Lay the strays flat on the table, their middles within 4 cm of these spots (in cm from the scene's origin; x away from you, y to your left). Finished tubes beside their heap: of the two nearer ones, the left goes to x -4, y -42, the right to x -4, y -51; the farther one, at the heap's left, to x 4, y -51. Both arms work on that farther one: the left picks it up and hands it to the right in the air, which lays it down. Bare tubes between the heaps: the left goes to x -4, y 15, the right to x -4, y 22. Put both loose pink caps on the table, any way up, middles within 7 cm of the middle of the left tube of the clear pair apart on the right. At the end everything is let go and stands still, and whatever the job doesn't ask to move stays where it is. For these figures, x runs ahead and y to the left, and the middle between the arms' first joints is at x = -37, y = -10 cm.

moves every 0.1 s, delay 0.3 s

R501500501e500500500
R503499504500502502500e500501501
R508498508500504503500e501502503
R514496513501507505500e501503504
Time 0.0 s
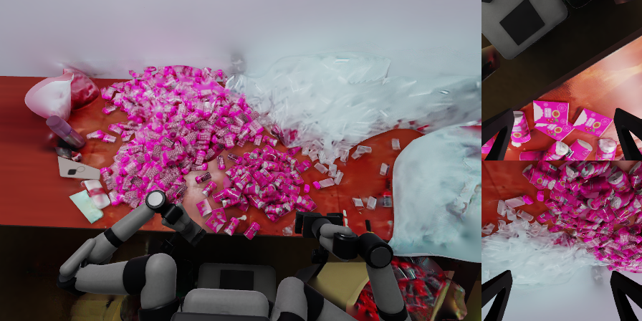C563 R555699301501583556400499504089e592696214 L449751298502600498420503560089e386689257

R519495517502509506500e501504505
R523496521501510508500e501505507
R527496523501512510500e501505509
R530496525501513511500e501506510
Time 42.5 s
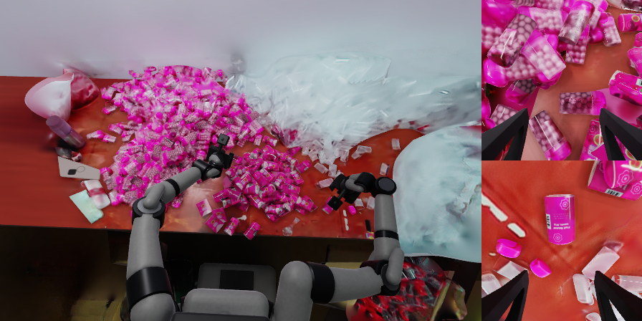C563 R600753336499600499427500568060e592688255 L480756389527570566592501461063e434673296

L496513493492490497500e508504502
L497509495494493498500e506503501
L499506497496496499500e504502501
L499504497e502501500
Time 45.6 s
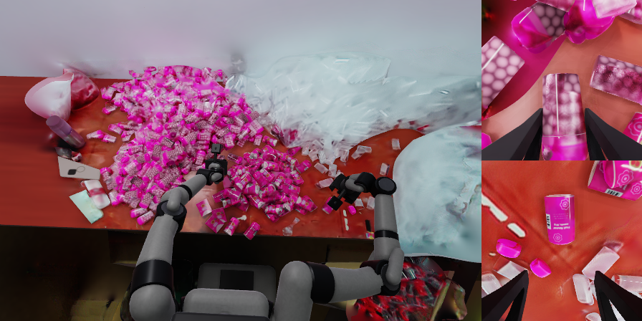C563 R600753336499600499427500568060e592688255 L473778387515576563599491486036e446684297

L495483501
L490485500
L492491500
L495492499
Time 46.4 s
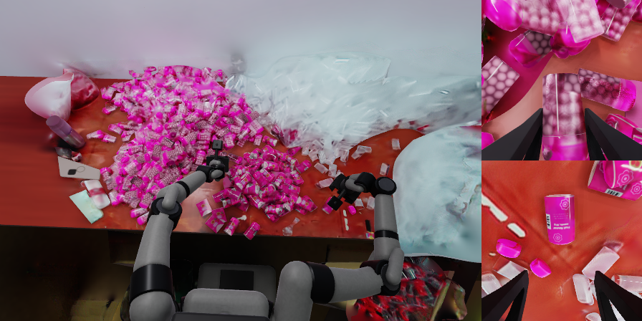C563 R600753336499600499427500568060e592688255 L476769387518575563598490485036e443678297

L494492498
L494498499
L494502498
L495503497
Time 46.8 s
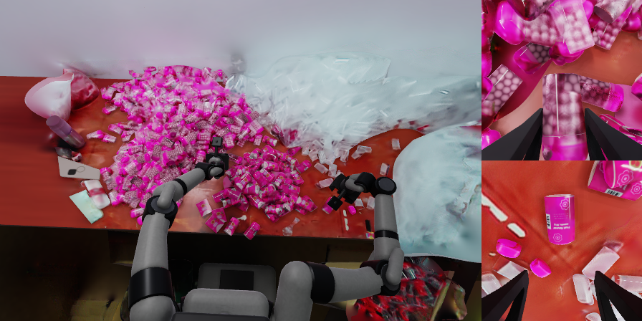C563 R600753336499600499427500568060e592688255 L476763387518575564598490485036e441674297

L495503497
L495503497
L497501499
hold
hold
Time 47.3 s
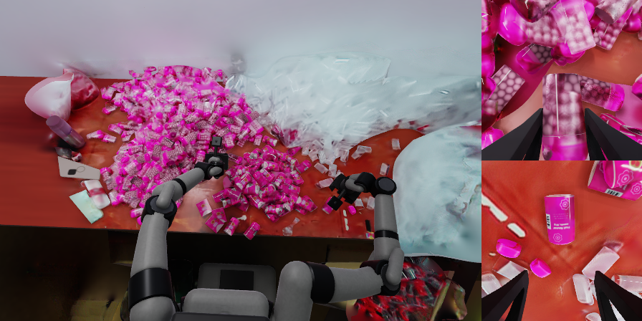C563 R600753336499600499427500568060e592688255 L476762387517575563598490485036e441673296

hold
L498499500e498499500
L492499500501503501490e493498498
L484499499503506501490e485497496
L475498499505510502490e477496494
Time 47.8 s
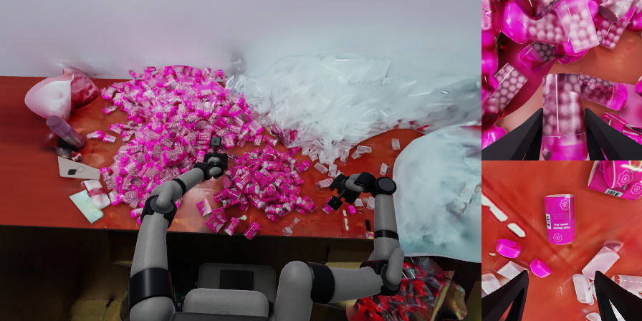C563 R600753336499600499427500568060e592688255 L475763387517576563598490485036e440673296

L468497496506512503490e471494491
L464495491506514503490e466492487
L463494485506517503490e463490483
L462494479505519503490e461489479
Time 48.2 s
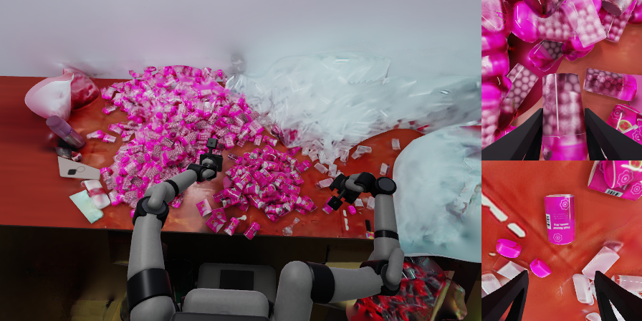C563 R600753336499600499427500568060e592688255 L469763386522574564597493475036e434672295

L463494470504521503490e460487475
L466492462503522502490e460485470
L469491454502524502490e462483467
L471491448501524503490e466483464
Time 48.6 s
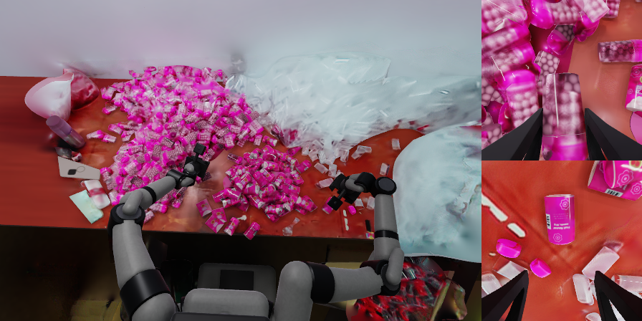C563 R600753336499600499427500568060e592688255 L456761378536570561587499451036e419668288

L475492442500523503490e469482462
L480491439499523502490e473483461
L483491438498522503490e478483461
L484491440498520503490e482484462
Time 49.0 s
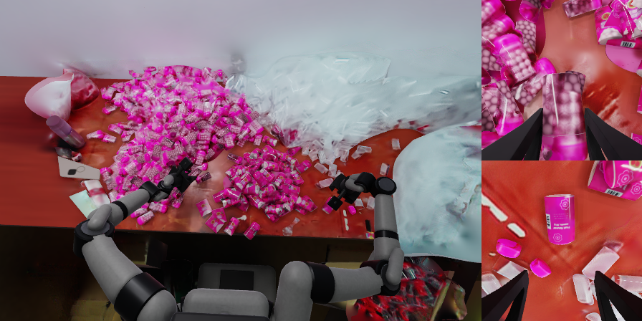C563 R600753336499600499427500568060e592688255 L444758359553571547565503424036e404661276

L488492444498519503490e486486465
L489494450497516503490e490488470
L492494459497513502490e494490475
L495495470499510501490e496493482
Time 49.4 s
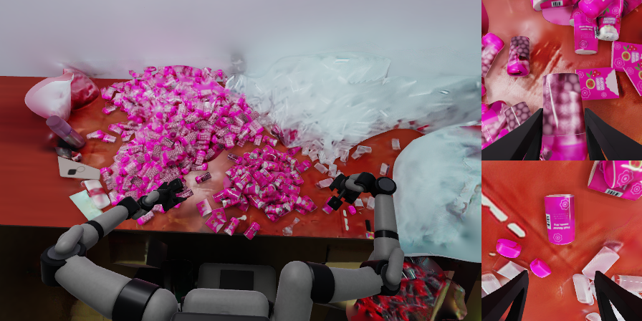C563 R600753336499600499427500568060e592688255 L438755334561574527539502408036e395655261

L497497482500506501490e498496489
L499499492499503501490e499498495
L500499498
L501500499
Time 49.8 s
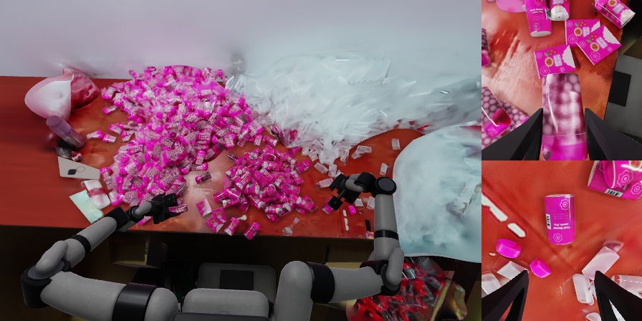C563 R600753336499600499427500568060e592688255 L434753320563576516524500403036e392651252

L500500499
hold
hold
hold
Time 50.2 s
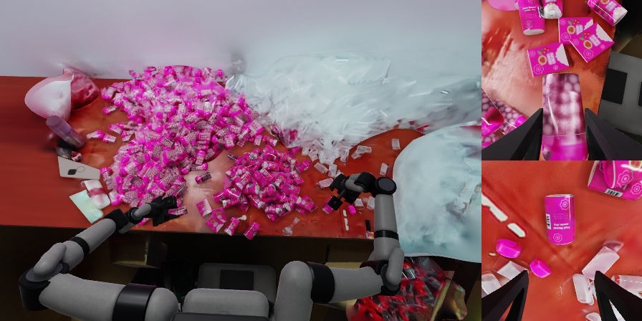C563 R600753336499600499427500568060e592688255 L434753318563576514523499403036e392651251

hold
hold
hold
L500506500
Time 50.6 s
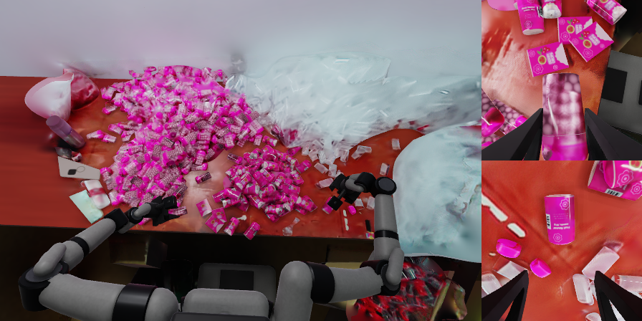C563 R600753336499600499427500568060e592688255 L434753318563577514522499402036e392651251

L500512500
L500517500
L500517502
L501516502
L500516502
L500516502
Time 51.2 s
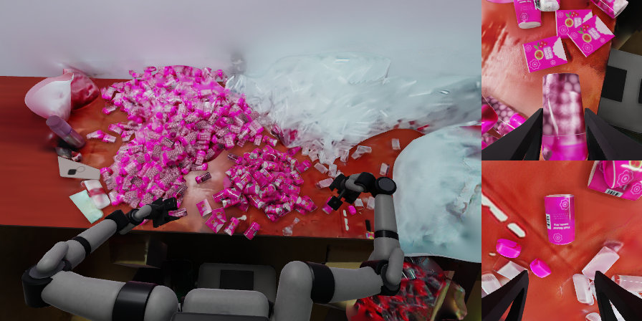C563 R600753336499600499427500568060e592688255 L433757317562577513522499402036e392653253

L500512502
L501512502
L500514503
L500517502
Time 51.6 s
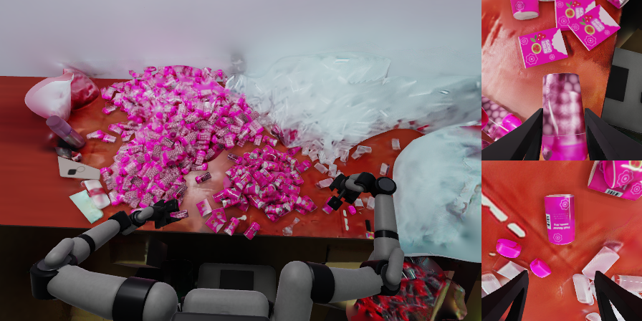C563 R600753336499600499427500568060e592688255 L434763317562577513522498402036e392657256

L501516502
L501516502
L500516502
L500517501
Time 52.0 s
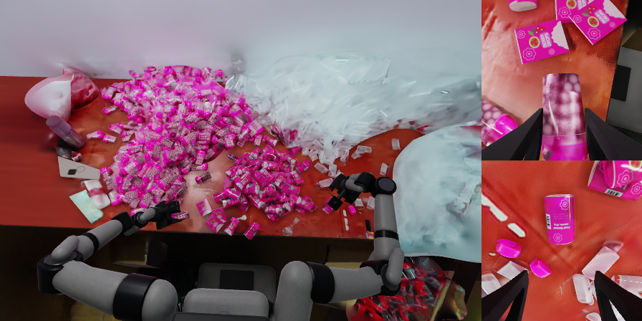C563 R600753336499600499427500568060e592688255 L433768317562577513522499402036e392660259

L500513501
L501510502
L501508503
L500506503501500500517
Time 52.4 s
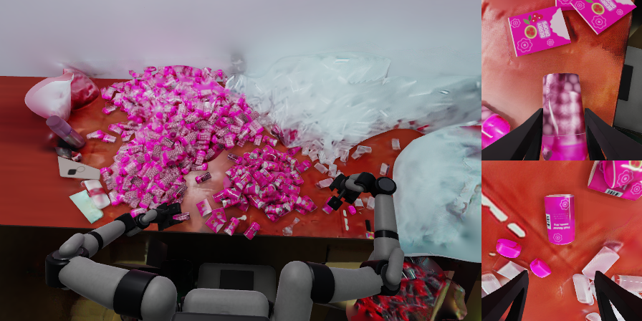C563 R600753336499600499427500568060e592688255 L433774317562577513522499402036e393664261

L500503502501500500517
L500501502501500500512
L500501503
L500501502
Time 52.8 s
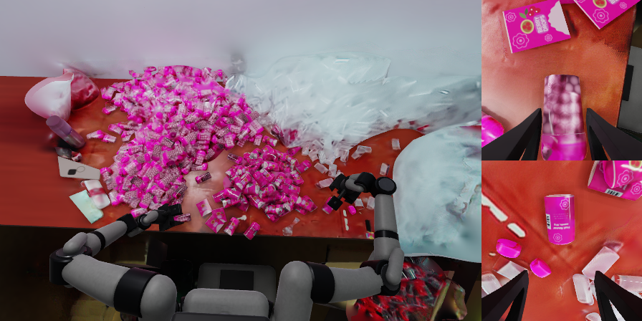C563 R600753336499600499427500568060e592688255 L434776317562577513522498402039e393666263

L500501502
L500495501
L500489500
L500485500
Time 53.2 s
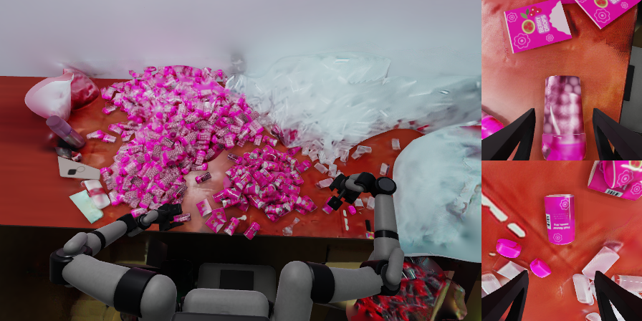C563 R600753336499600499427500568060e592688255 L434777318563577513522499402051e393666263

L499483499
L497490496
L498490496
L499488497
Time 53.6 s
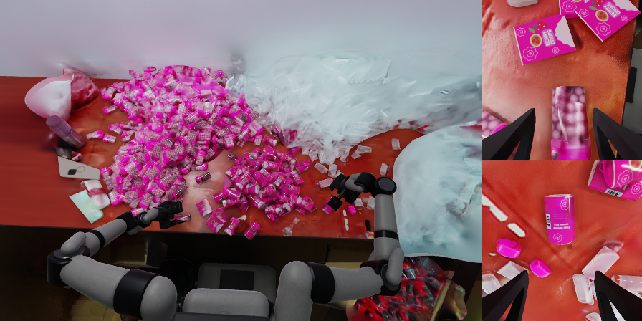C563 R600753336499600499427500568060e592688255 L435773319563576514521501402051e393664262

L500485497
L499484497
L499485496
L499486497
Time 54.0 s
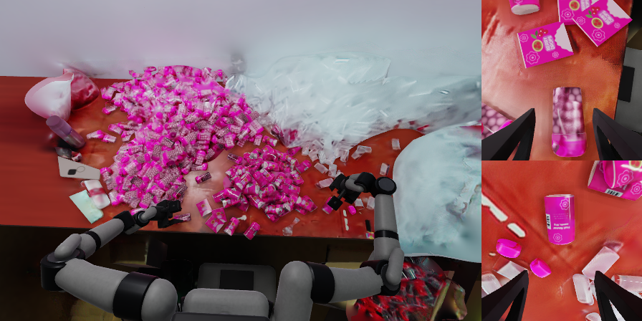C563 R600753336499600499427500568060e592688255 L434768319563577514520501402051e392661260

L499492497
L500497497
L500501496
L500501496
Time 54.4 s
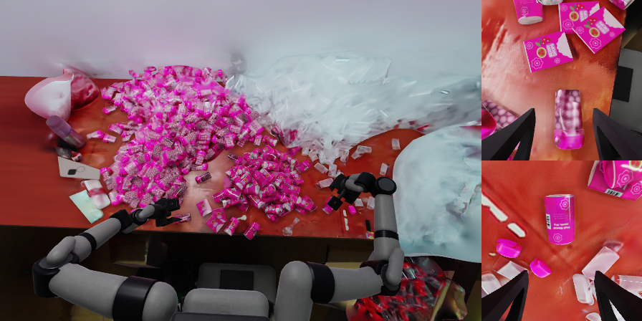C563 R600753336499600499427500568060e592688255 L434762319563577514520502402051e392657257

L500501496
L500500496
L500500497
hold
hold
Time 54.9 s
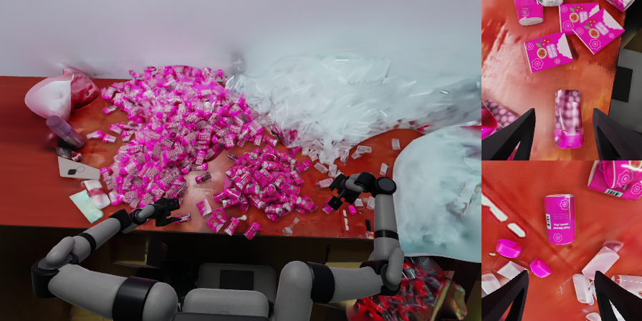C563 R600753336499600499427500568060e592688255 L434762319563577514521501402051e392656256

hold
L502501503e500502502
L508503514502500501500e501506509
L519506531504501502500e504513519
L533508549507501503500e507522530
L545509560509500503500e511530536
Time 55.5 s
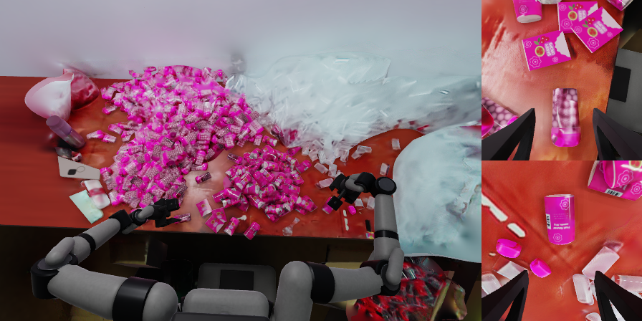C563 R600753336499600499427500568060e592688255 L434762319562577514522500402051e392657257

L553509564509499502500e514537538
L562506568510496501500e519543539
L569499570510492498500e525547538
L572494568510489496500e530550535
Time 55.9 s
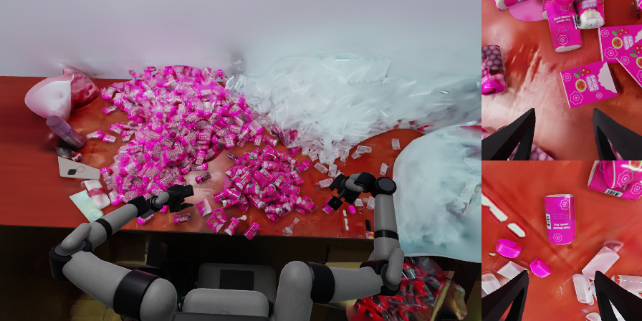C563 R600753336499600499427500568060e592688255 L447764339559578522523510403051e396665267

L566490564508486494500e535552530
L557487558506482492500e538552524
L545488550503479491500e540550518
L532492540499478491500e541546513
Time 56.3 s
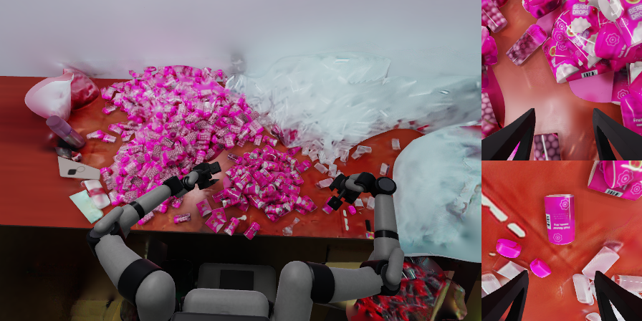C563 R600753336499600499427500568060e592688255 L474761367557572541537522410051e406683281

L520498531495478491500e540541508
L510504522493478491500e538535504
L503510513492480492500e533529501
L500514506491484494500e528523499
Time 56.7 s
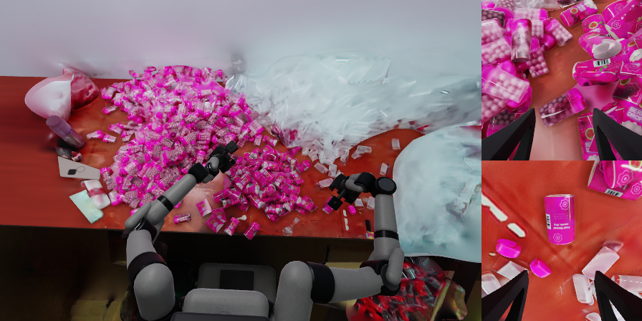C563 R600753336499600499427500568060e592688255 L489755385551565557561519423051e419699287

L498513503493488496500e522517499
L498509502496492498500e514510499
L498506501498496499500e507504500
L497503502
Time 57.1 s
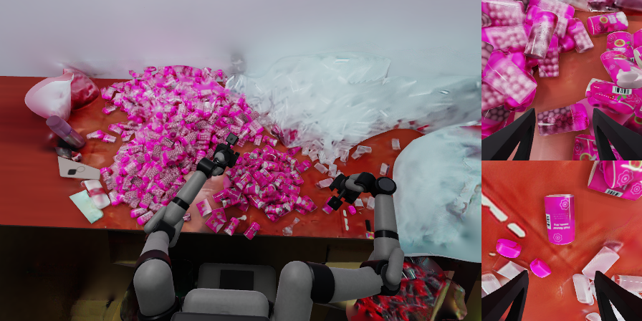C563 R600753336499600499427500568060e592688255 L491756391542567562581503442051e432711288

L496502502
L496502502
L497502502
L498502501
